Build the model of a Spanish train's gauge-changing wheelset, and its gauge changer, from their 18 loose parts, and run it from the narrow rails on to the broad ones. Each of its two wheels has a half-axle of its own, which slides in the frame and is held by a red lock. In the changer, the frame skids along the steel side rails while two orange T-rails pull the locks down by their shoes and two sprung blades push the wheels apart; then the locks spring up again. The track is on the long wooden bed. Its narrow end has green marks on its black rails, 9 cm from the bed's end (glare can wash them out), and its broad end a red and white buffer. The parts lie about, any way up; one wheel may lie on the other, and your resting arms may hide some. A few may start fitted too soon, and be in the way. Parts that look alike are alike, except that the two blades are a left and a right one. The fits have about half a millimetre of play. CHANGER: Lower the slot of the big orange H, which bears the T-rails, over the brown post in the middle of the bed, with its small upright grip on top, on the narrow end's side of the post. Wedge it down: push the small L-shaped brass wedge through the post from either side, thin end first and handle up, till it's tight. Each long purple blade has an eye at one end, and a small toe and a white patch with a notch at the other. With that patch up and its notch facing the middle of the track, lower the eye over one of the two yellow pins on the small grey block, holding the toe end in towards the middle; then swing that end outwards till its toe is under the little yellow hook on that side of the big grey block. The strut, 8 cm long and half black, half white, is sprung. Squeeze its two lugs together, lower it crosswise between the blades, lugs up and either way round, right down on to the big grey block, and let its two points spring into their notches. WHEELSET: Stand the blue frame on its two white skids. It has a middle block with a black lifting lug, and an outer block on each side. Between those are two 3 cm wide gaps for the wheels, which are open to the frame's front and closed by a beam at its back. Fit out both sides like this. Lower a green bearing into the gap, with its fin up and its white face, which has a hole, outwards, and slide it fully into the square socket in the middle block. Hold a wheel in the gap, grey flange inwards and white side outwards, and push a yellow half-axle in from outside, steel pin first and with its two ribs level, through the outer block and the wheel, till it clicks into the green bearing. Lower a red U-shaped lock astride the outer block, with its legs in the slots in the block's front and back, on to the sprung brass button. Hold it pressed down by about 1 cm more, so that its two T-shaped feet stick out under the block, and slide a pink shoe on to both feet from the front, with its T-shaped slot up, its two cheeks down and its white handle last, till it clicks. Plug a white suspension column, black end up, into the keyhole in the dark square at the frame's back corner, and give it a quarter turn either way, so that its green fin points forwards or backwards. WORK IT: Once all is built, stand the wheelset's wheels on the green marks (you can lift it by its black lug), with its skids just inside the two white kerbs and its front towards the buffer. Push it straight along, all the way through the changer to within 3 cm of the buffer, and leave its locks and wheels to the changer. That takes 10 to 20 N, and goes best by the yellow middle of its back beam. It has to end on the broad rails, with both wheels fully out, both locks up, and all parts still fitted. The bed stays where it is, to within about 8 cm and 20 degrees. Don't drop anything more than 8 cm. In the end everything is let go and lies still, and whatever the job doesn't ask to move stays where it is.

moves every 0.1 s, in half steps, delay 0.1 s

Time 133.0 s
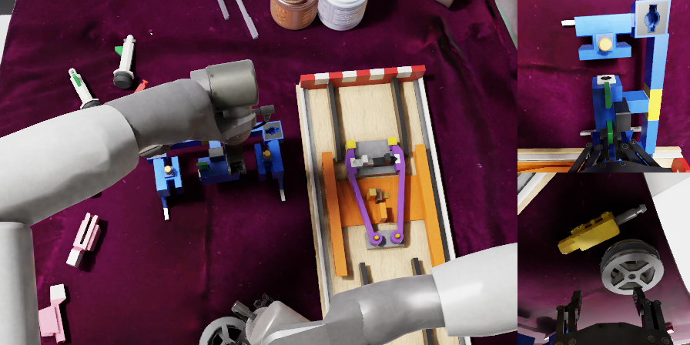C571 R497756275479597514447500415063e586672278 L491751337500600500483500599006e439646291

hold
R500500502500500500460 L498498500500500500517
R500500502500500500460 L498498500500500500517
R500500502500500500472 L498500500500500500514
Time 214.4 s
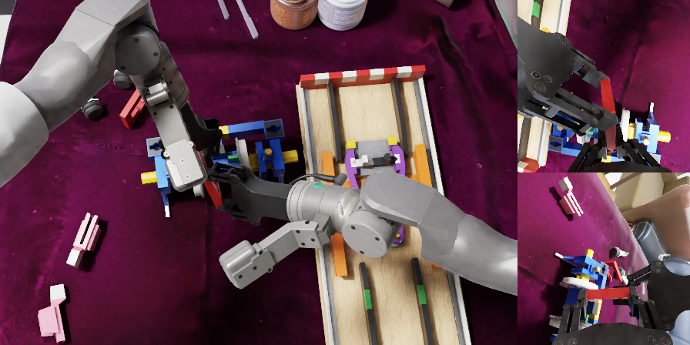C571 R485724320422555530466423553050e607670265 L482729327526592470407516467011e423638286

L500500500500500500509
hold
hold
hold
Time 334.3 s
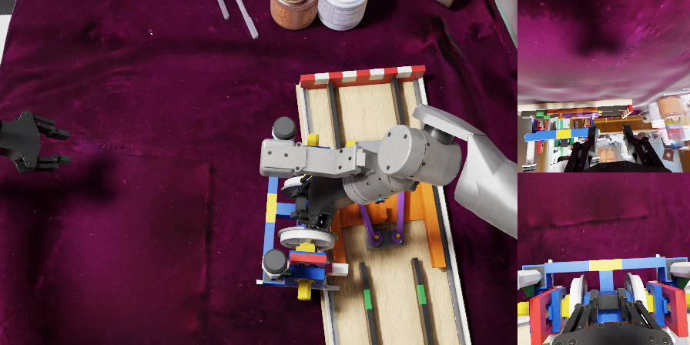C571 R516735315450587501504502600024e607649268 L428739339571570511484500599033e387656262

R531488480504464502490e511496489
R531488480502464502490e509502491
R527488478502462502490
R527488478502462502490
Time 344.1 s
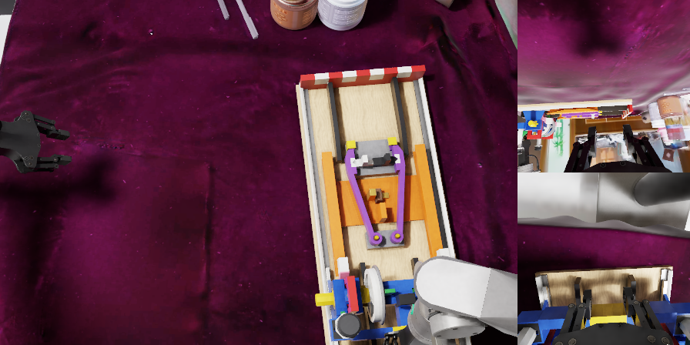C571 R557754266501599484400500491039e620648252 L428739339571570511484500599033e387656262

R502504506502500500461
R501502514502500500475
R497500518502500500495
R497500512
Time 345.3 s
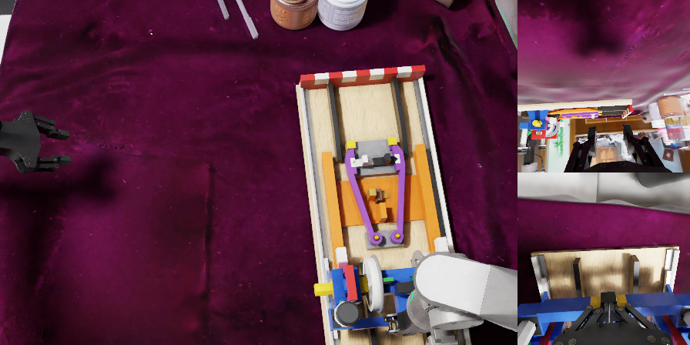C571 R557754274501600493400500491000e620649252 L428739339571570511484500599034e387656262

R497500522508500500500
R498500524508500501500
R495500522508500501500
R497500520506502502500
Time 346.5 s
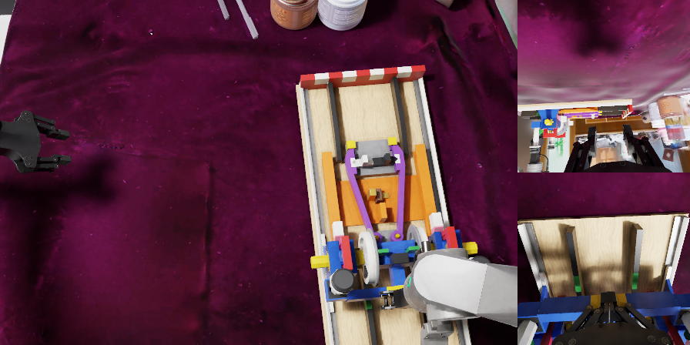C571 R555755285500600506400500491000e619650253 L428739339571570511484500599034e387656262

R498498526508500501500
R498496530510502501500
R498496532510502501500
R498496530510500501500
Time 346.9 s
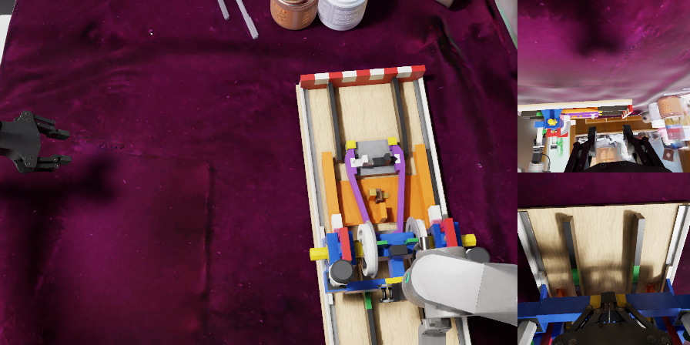C571 R555755288499600510400500491000e619650254 L428739339571570511484500599034e387656262

R498496530510500501500
R496496532508502500500
R498496534508502500500
R498496532510502501500e500508500
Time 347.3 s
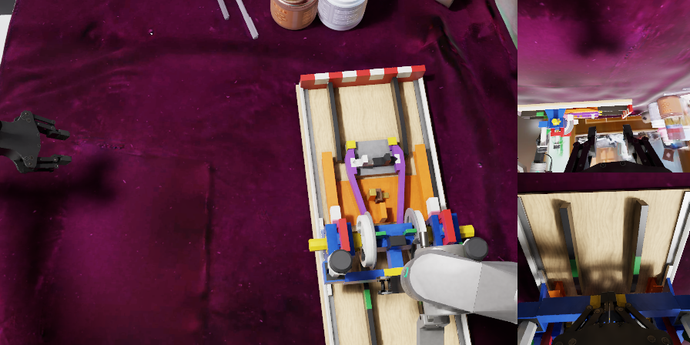C571 R555755291499599513400500491000e619650254 L428739339571570511484500599034e387656262

R498496530510502501500e502510498
R496496530508502501500
R496494532508500501500
R498494534510500499500
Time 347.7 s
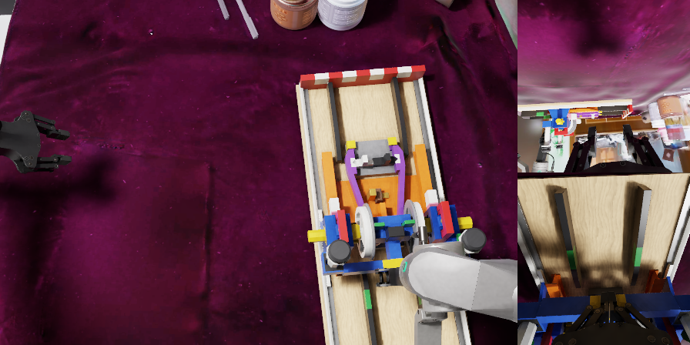C571 R554756295499599517400500491000e619651255 L428739339571570511484500599034e387656262

R498494532510502499500
R498494534508502501500
R498494536508502501500
R498494534510500501500
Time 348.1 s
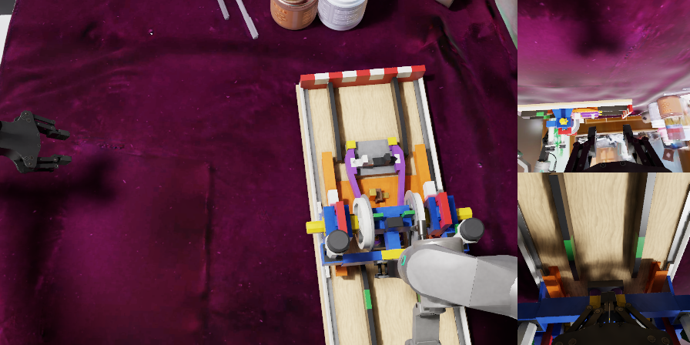C571 R554756299498598521400500491000e618652255 L428739339571570511484500599034e387656262

R496494530508500501500
R498496530508502500500
R498496532508502500500
R498494528508500501500
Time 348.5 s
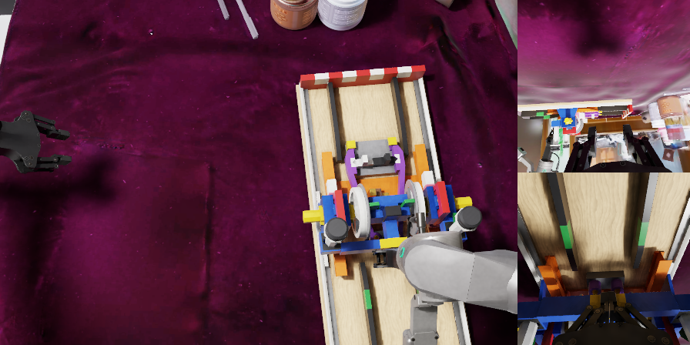C571 R554756303498597524400500491000e617652256 L428739339571570511484500599034e387656262

R498494530508500501500
R498494530508502501500
R498494532508502501500
R496494530506500500500
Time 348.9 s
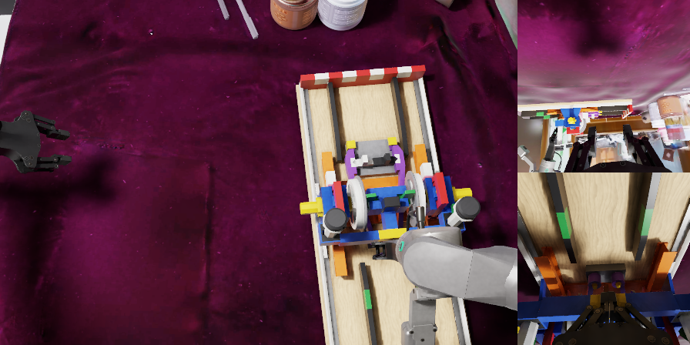C571 R554756306498596528400500491000e617652257 L428739339571570511484500599034e387656262

R496494530
R496494530506502502500e496508504
R498494530e498508502
R498494528
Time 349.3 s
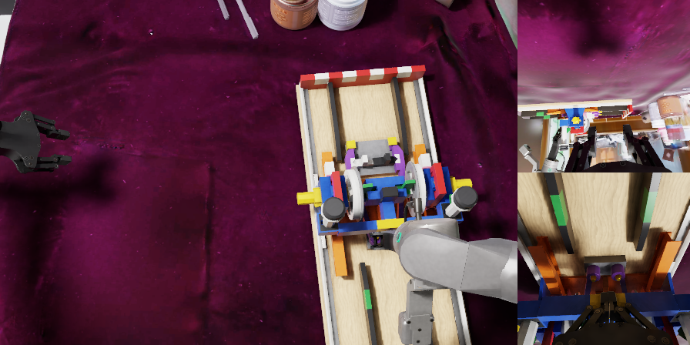C571 R553756310498596529400500491000e616653259 L428739339571570511484500599034e387656262

R498494530
R496494530
R496494530504500500500
R498494528
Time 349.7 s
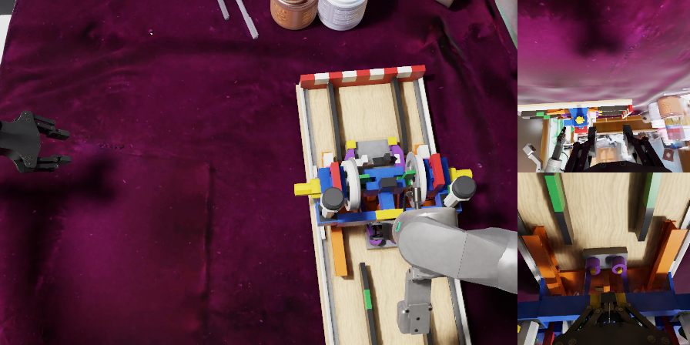C571 R553756314498595530400500492000e615653260 L428739339571570511484500599034e387656262

R498494528506500502500
R498494530506502502500
R496494532
R496492532
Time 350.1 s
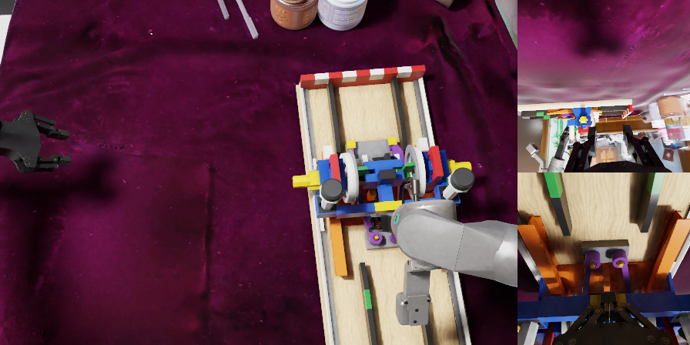C571 R553756318498595531400500491000e614653261 L428739339571570511484500599034e387656262

R496492530
R496492530506500502500
R496492532506500502500
R498492530
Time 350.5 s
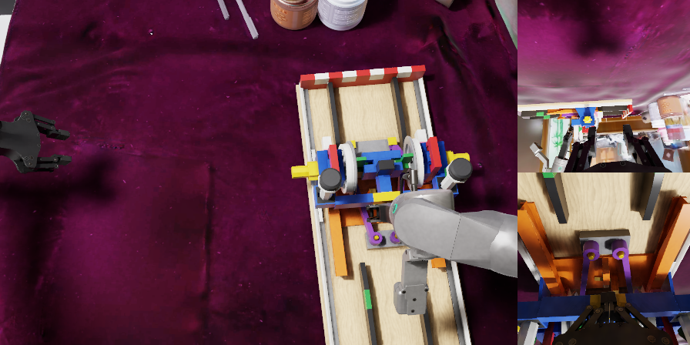C571 R552756321497595532400500491000e612654263 L428739339571570511484500599034e387656262

R498492530
R496494530
R496494530506502500500
R496494528e496510504
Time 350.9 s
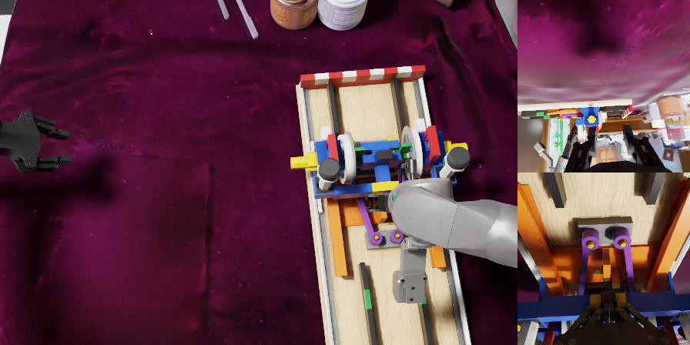C571 R552756326497594533400500491000e611654264 L428739339571570511484500599034e387656262

R496494526
R498494528
R498494530
R498494528504500502500
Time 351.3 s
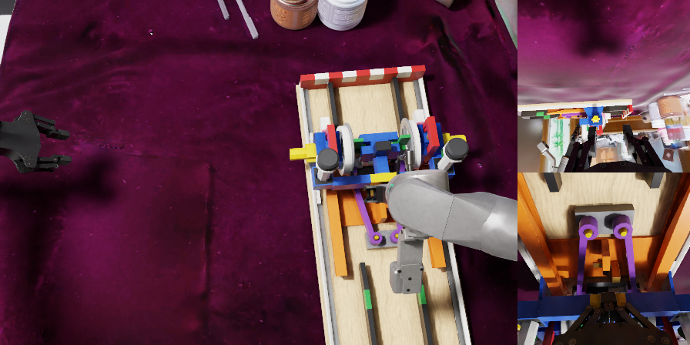C571 R552756329498594534400501492000e610655266 L428739339571570511484500599034e387656262

R496494526
R496494526
R496494528504500500500
R498494526
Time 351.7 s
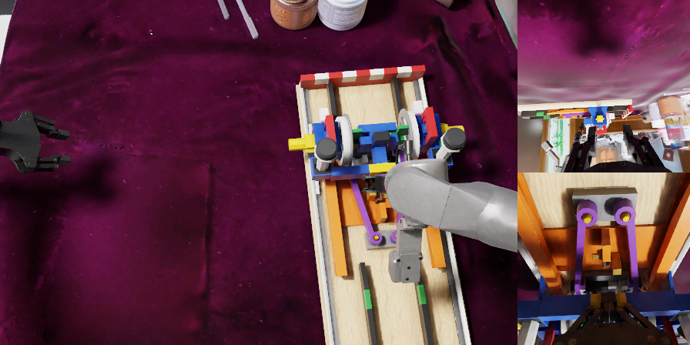C571 R551756333497594535400501491000e608655267 L428739339571570511484500599034e387656262

R498494526504502502500
R496494526
R496494528506500502500
R496494526
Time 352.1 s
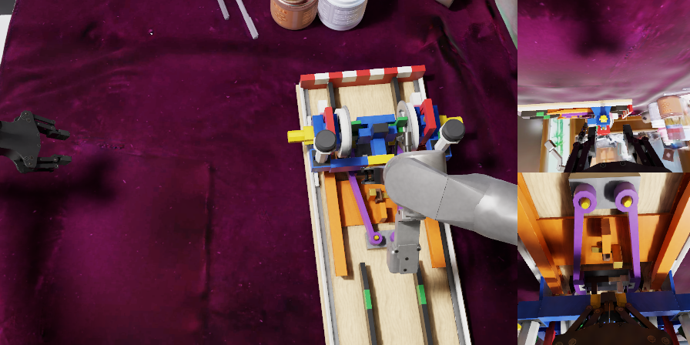C571 R551756337497593536400500492000e607656268 L428739339571570511484500599034e387656262

R498494524
R496496524
R496496524
R495498520502500500500
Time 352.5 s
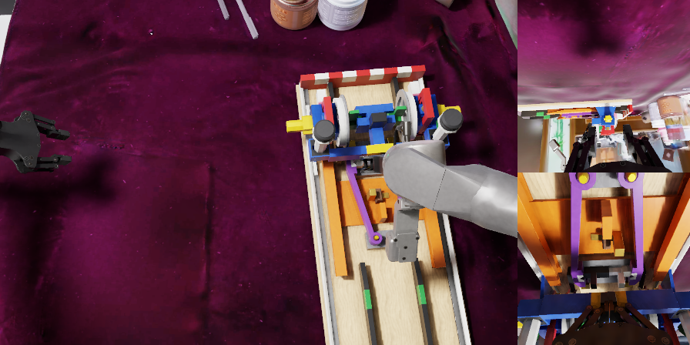C571 R551755342497592538400500491000e605656270 L428739339571570511484500599034e387656262

R495498518
R495498516
R495498518502500502500
R495498516
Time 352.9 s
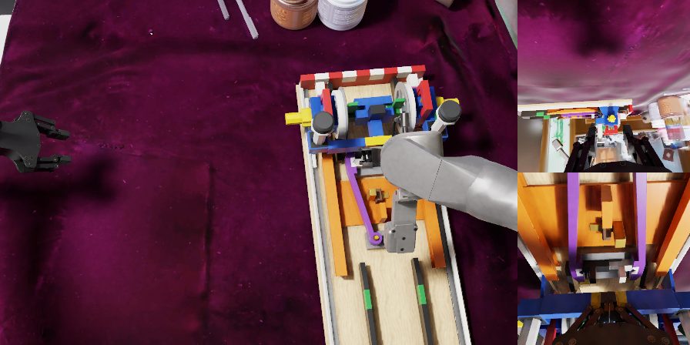C571 R550755345497592539400501491000e603656271 L428739339571570511484500599034e387656262

R497498516
R497496512502500500500
R496498506
R496498502
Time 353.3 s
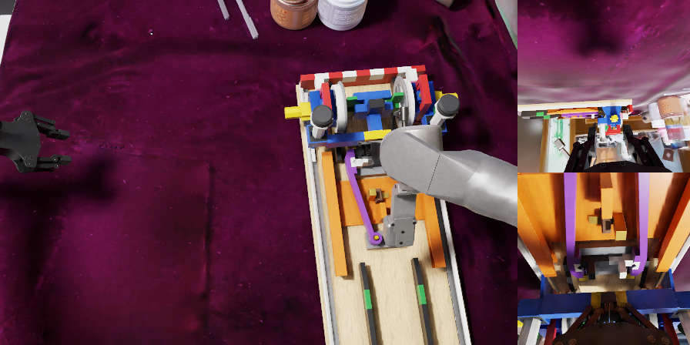C571 R550755347497592539400500491000e602656272 L428739339571570511484500599034e387656262

hold
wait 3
R503480482500500500540
R506462462500500500540
R535446454500500502531
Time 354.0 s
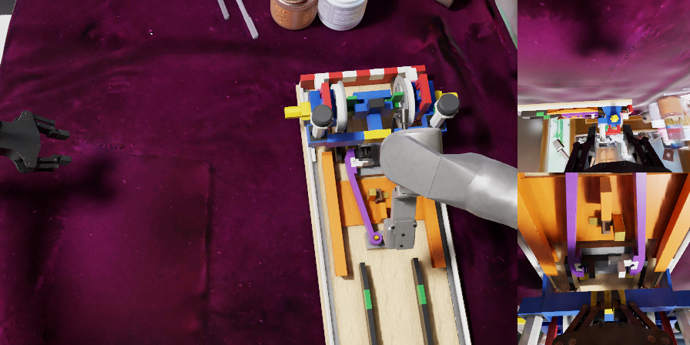C571 R550753345498592540400501492019e605655270 L428739339571570511484500599034e387656262

R561436454502500502511
R584434463
R586440465
R578448471
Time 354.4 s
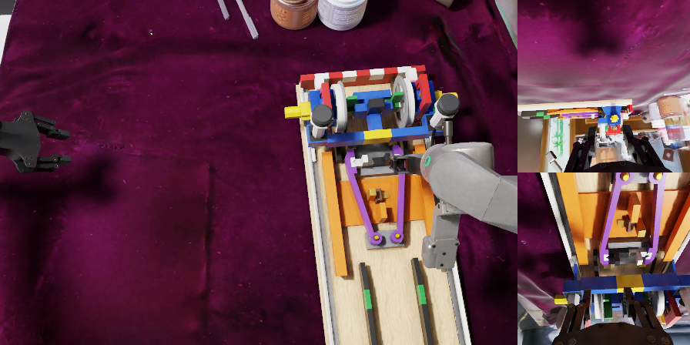C571 R563741336497592540400500492039e616650258 L428739339571570511484500599034e387656262

R567454476
R537474486e522504461
R512490495e507510486
R498502496
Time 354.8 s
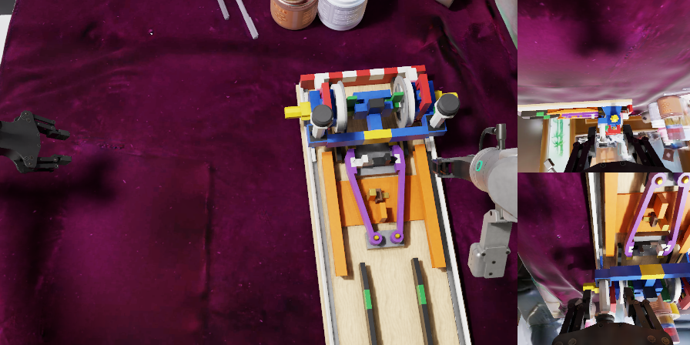C571 R574733333497591541400500492039e623648247 L428739339571570511484500599034e387656262

hold
hold
hold
hold
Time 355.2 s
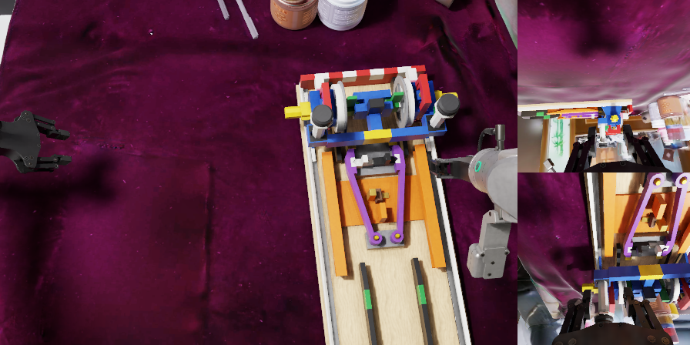C571 R574734332497591541400500492039e623648246 L428739339571570511484500599034e387656262

hold
hold
hold
hold
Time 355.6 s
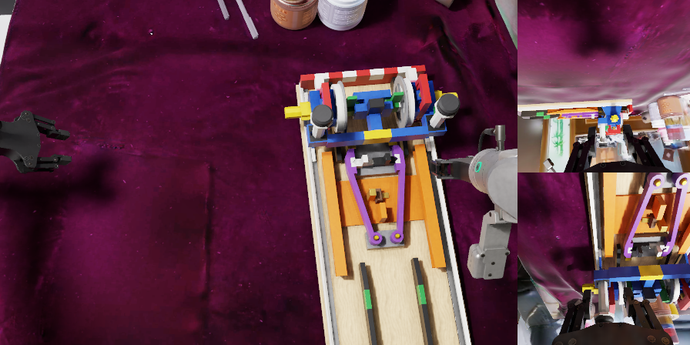C571 R574734332497591541400500492039e623648246 L428739339571570511484500599034e387656262

hold
hold
hold
hold
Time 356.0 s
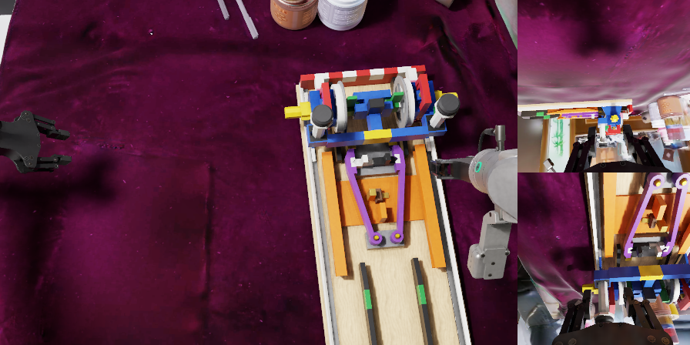C571 R574734332497591540400500492039e623648246 L428739339571570511484500599034e387656262

hold
hold
hold
hold
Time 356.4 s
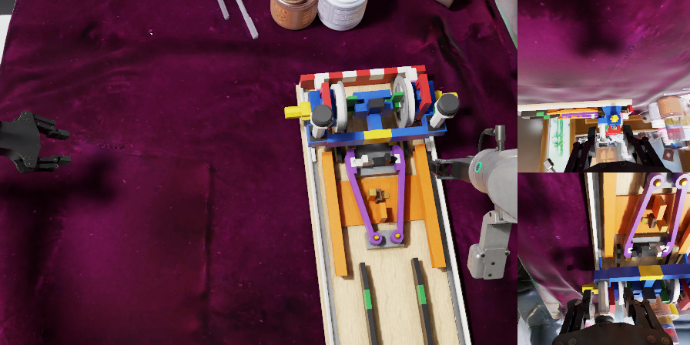C571 R574734332497591540400500492039e623648246 L428739339571570511484500599034e387656262

done
